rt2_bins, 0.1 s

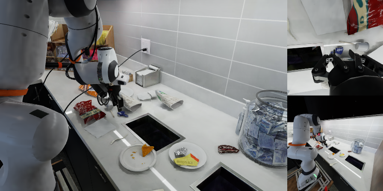R 434 417 56, 14 9 -99, 1 100 10, 60. Camera 57 -417 574, 50 75 -44, 83 -55 0

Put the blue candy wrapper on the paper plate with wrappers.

0 129 128 124 126 128 124 99
